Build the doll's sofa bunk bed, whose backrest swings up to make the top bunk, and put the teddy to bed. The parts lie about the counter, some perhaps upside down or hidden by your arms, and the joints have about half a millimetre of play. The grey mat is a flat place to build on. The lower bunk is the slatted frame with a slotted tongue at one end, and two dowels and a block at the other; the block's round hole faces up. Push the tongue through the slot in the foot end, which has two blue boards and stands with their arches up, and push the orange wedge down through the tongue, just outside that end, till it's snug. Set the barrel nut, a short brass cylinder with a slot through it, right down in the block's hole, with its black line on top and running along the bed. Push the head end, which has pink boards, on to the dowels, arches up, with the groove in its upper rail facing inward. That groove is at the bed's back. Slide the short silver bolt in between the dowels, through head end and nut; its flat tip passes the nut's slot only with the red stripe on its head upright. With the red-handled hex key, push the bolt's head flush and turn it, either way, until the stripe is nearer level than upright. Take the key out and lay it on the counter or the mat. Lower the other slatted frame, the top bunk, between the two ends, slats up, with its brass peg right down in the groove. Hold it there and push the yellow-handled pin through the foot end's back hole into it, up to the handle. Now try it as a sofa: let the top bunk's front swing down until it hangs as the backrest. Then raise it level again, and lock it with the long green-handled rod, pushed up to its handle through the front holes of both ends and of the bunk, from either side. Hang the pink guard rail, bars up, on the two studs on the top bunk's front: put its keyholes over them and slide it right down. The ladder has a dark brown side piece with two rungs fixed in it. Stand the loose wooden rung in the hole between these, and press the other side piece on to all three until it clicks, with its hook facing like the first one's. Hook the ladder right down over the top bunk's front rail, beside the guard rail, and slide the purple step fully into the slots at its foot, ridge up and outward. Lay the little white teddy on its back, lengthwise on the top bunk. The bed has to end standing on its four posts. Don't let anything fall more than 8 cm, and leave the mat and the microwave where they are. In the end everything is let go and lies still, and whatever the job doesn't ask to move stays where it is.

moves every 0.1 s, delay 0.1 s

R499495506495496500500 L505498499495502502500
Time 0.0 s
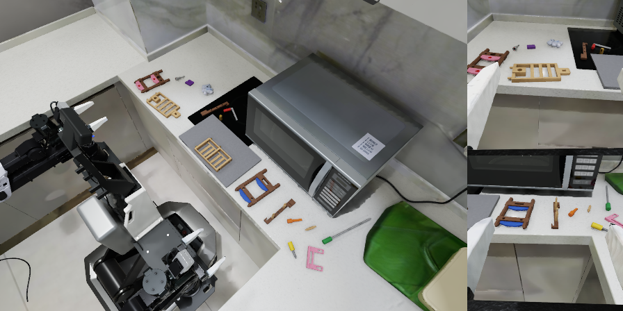C558 R485702298576502565565504424101 L372697420573498568568499427101

R498489512491493500500 L509498499491504504500
R498483526484486501500 L518495500484507508500
R501481536479482502500 L525494501478509510500
R507486554474477504500 L535496505471510513460
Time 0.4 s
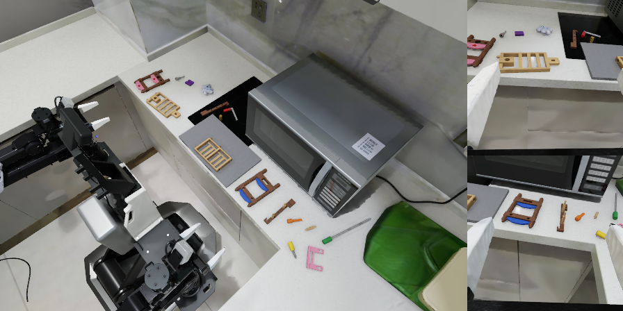C558 R484697304568509573574492433101 L376696419578513562563491423101

R509492569471471505500 L542500508468511515460
R510503584470466505500 L547507513465509516460
R512511596469463505500 L547511518464505515460
R510526605469460506500 L549517517464505515460
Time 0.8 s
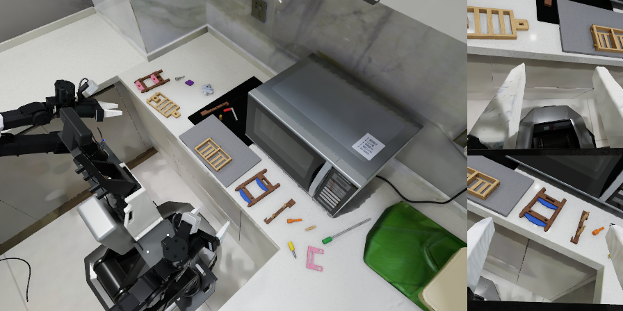C558 R486692318549527583587480455101 L392697422579550536555468423050

R508538614469457506500 L550520519464504514470
R505553619470455507500 L550521519464503514486
R501566624471453508500 L549521519464501515495
R496579626472451509500 L547518518464499515500
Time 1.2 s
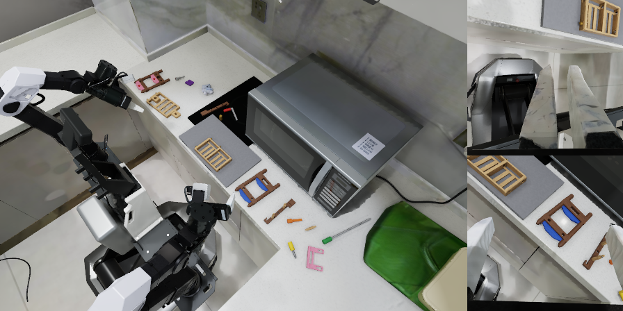C558 R488694337526543586596476483101 L411704427568574499560444442014

R492590628473450509500 L547515517464498514500
R488601627475448511500 L541509514469497513500
R483611627476446512500 L536504511473497512500
R481615621479447514500 L527499507480498509500
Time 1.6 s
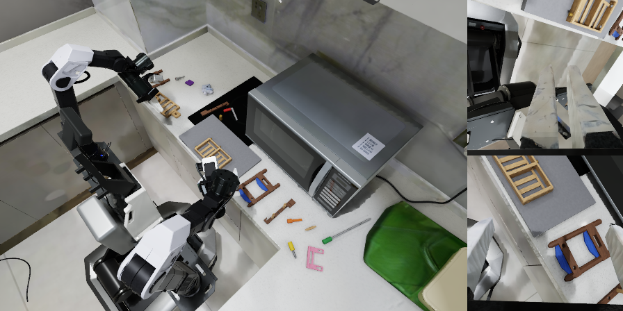C558 R488702358500556583597479515101 L427708431553577465573437473013

R479617615482447516500 L521499506486499507500
R479610600484453516500 L511500504493499504500
R480602585487458515500 L505500503
R482589567489467513500
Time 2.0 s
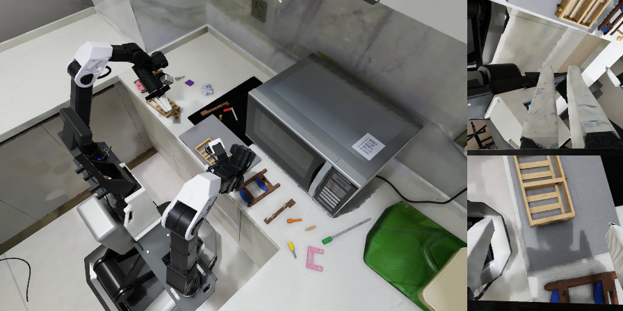C558 R487715379471563572588487546101 L434708432547574453578440485013

R485575549491475511500
R489558531493484509500
R493540515494493506500
R496521504496498503500
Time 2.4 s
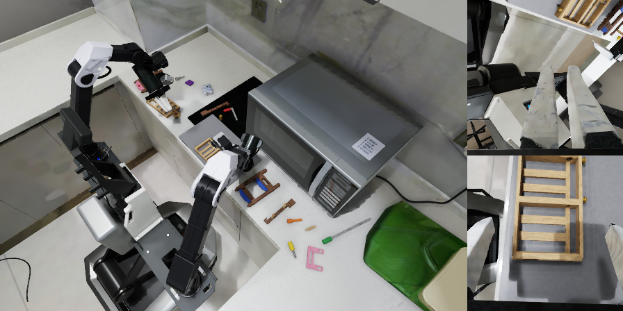C558 R483734394448564557574501567101 L434708433547574453579440485013

R498507502
R498501502
R498501501
R498501501
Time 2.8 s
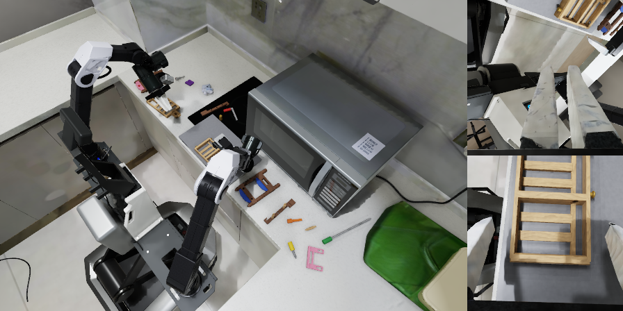C558 R483735394448564556574501567101 L434708433548574453579440485013

R498502501
R499501501
hold
hold
hold
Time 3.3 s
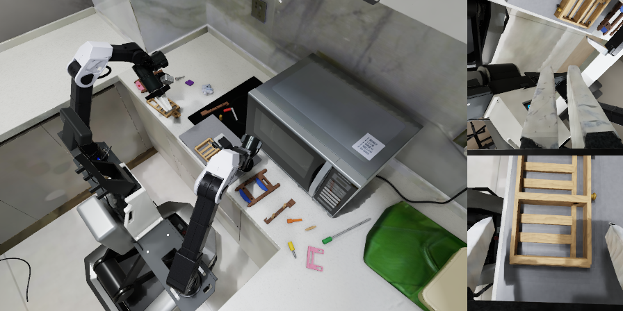C558 R483735394447564556574501568101 L434708433548574453579440485013

hold
R497509503
R494515505
R493517504
R493516502
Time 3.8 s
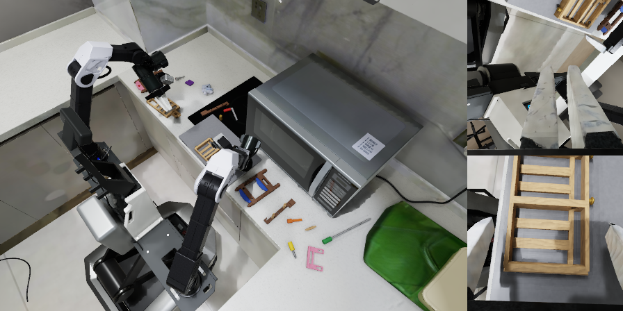C558 R482737396447563557573500568101 L434708433548574453579440485013

R495513503
R495511503
R496509501
R496508502
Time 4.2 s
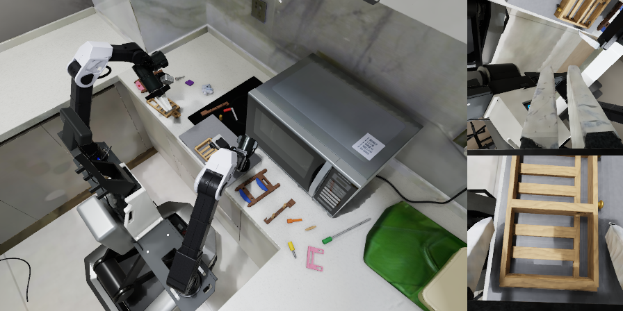C558 R480741398447563556573501568101 L434708433548574453579440485013

R497507503
R496506504
R496506504
R498504503
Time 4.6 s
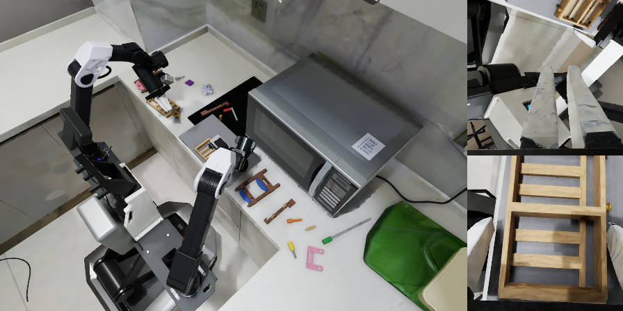C558 R478743399446563556573502568101 L434708433548574453579440485013

R500502502
R501501501500501500460
R501500501500501500460
R501500500500501500460
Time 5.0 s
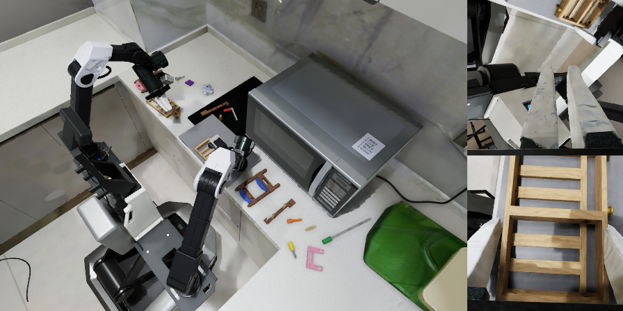C558 R478744399446563556573502568086 L434708433548574453579440485013

R500500500500501500460
R500500500500501500460
R500500499500500500460
hold
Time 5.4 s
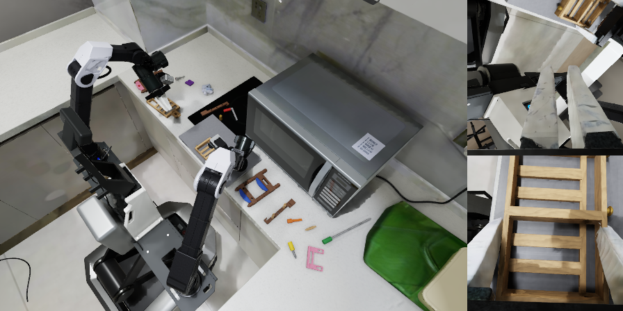C558 R478744400447563557574502567084 L434708433548574453579440485013

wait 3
R500490500
R500479500501499499490
R495473505508494494490
R491469511516489489490
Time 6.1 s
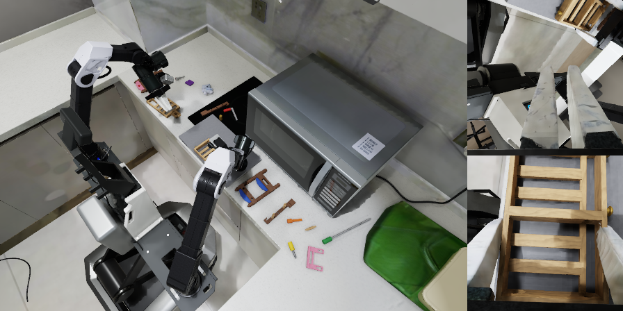C558 R477742398446564555572502569084 L434708433548574453579440485013

R483473516522484486490
R478477518525481483490
R476482517526480482490
R475483517527480482490
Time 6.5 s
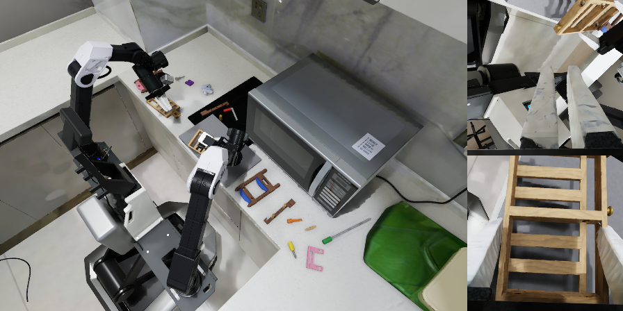C558 R472733404447559561552465578084 L434708433548574453579440485013

R475483517527480481490
R474484517527480481490
R474483518527481481490
R475483518528482481490
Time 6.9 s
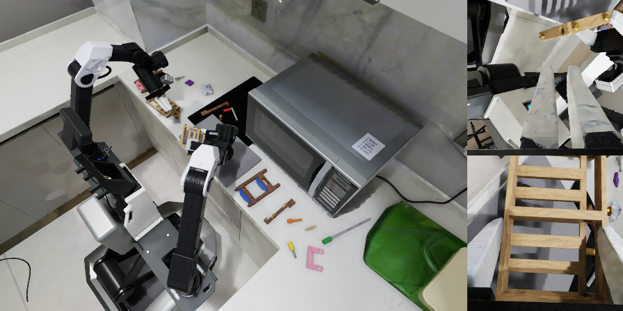C558 R463728411445551566514428568084 L434708433548574453579440485013

R475484518528483481490
R475485518528483481490
R475487518528483481490
R475486518529484481490
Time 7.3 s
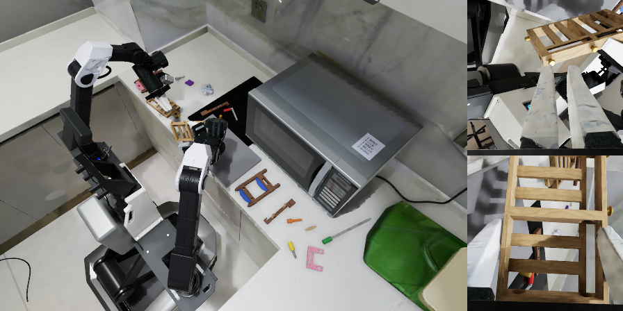C558 R454722417441542570477409535084 L434708433548574453579440485013

R475486518529485481490
R475486518529485481490
R477487517527487483490
R479488516524489485490
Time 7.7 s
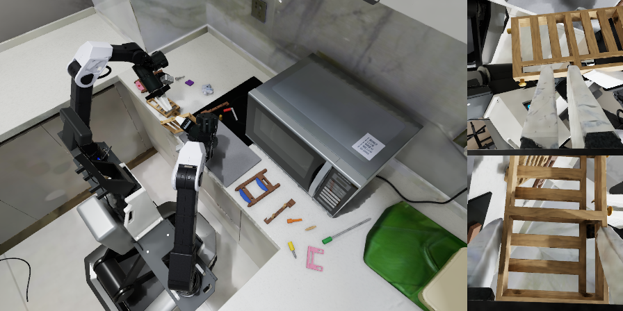C558 R445716424437531571448415491084 L434708433548574453579440485013

R484492511517492489490
R489494508512494493490
R494496505507497497490
R497496504505499499490
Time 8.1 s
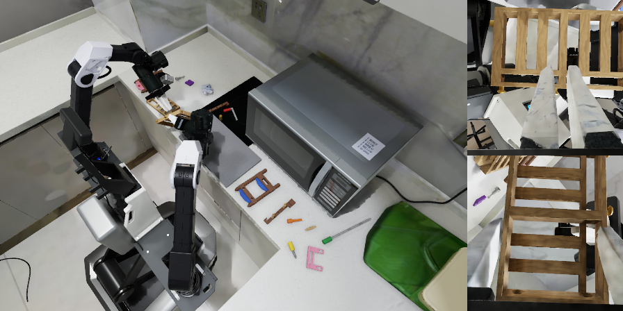C558 R440714427434526571438428468084 L434708433548574453579440485013

R498497503503499499490
R498497502
R499498502
R499497502
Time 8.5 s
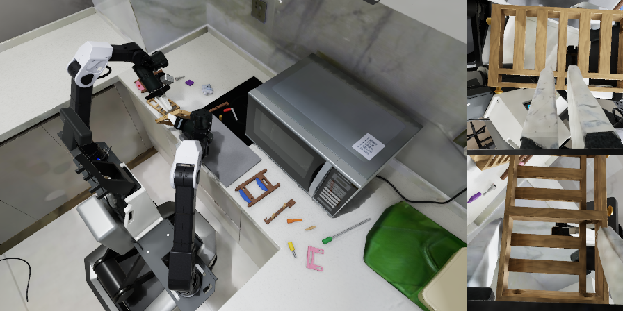C558 R440714428434525571437430466084 L434708433548574453579440485013

R499497501
R499497501
R499497501
R500498501
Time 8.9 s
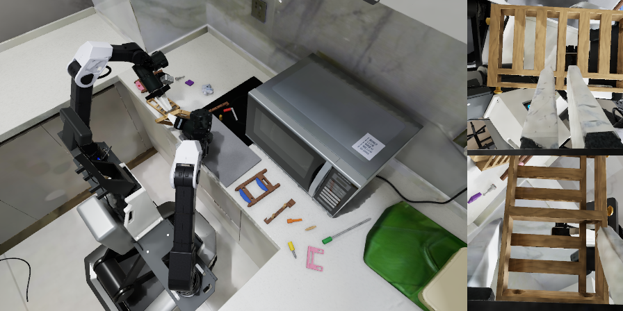C558 R439714428434525571437430466084 L434708433548574453579440485013

hold
hold
hold
L503503499
L505506498
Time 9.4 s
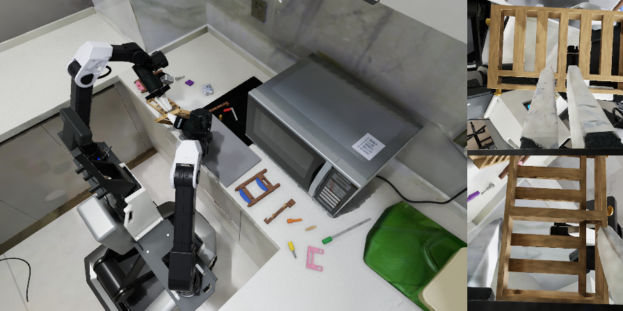C558 R439713428434524571437430465084 L434708433548574453579440485013

L505509497
L502508497500500501500
L501509496
L502509496500500501500
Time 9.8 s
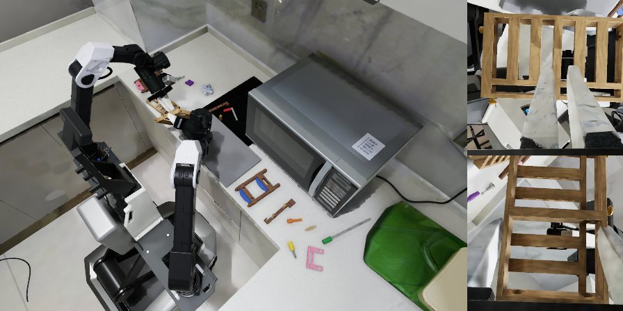C558 R439713428434524571437430465084 L436709433549574454578439485013

L502510495
L501510495
L499507496
L498505497
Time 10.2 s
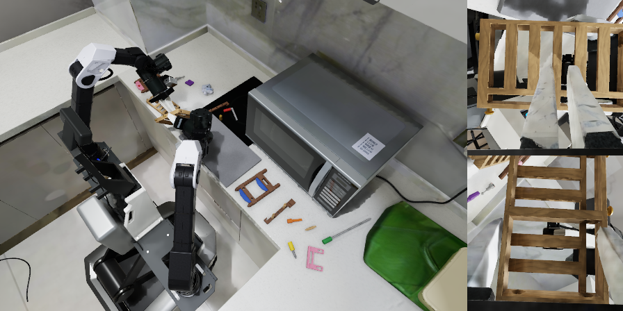C558 R439713428434524571437430465084 L438711432549574454577439484013

L498504498
L498504498
L498504498
L498504498
L499502499
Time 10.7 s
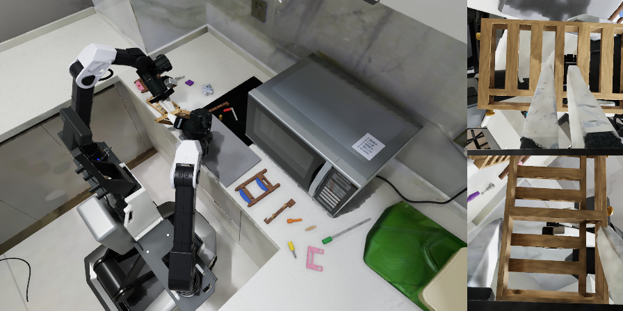C558 R439713428434524571437430465084 L438712431549574454578439484013

hold
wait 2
L502503498
L503505497
L503506496
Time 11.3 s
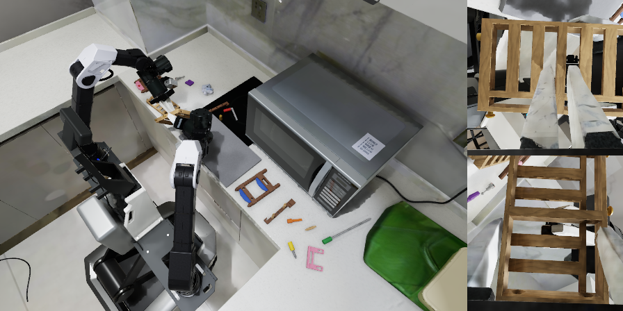C558 R439713428434524571437430465084 L438712431548574454578440485013

L503506496
L504506496
L504506496
L502505497
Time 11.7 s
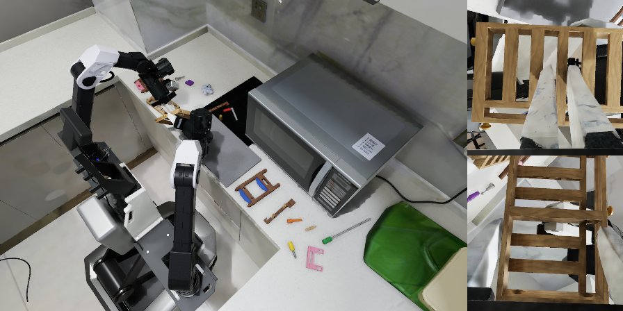C558 R439713428434524571437430465084 L440715429548574454578440485013

L500503499
hold
L500500500501500500488
L500500500501500500488
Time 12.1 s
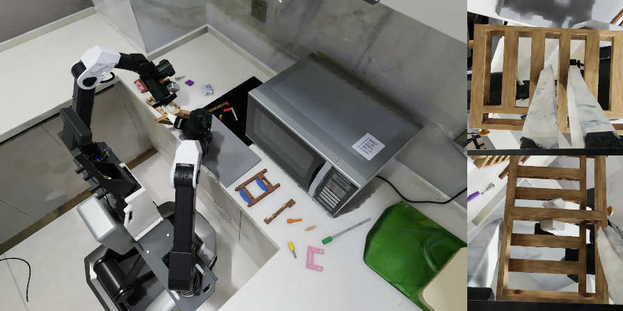C558 R439713428434524571437430465084 L440716429548574454578440485010

L500500500500500500493
L500499500500500500494
L500499500500500500494
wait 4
R500500500500500500514
R500500500500500500511
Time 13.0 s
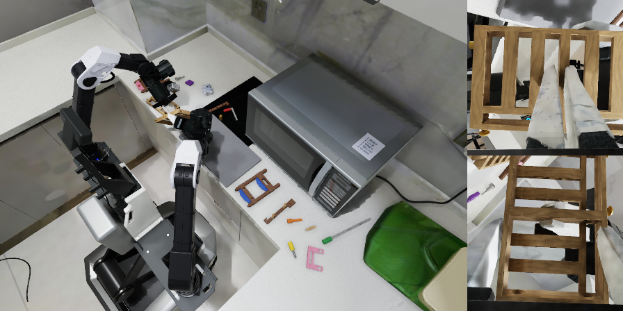C558 R439714428434525571437430465084 L440716429548575454578440484008

R500500500500500500509
hold
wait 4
R507498493
R515495487
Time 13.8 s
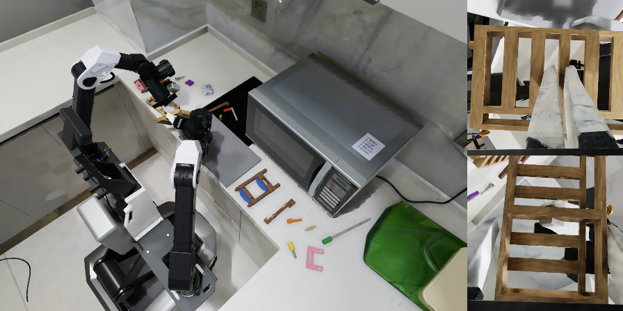C558 R439713428433524570438430465093 L440716429548575454578440484008

R524492480498503502500
R529490476496505504500
R529494475490511508500 L501502509506501499494
R529498477486517512500 L501503519512502498494
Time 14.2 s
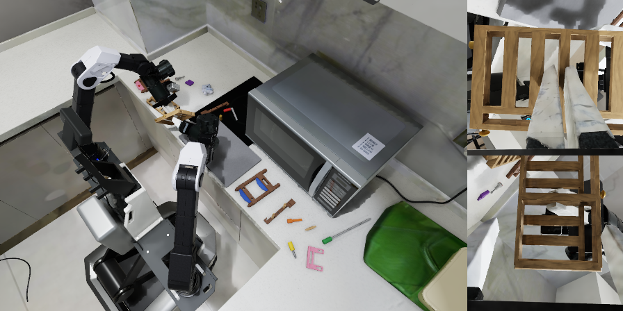C558 R447713421435525572440425472093 L439716429548575455579440484008

R529502476483521516460 L503506532519504497494
R530504474481523518460 L505507542524504496494
R531505473481525519460 L506512553530504497494
R531504472482525520469 L505516559534505498494
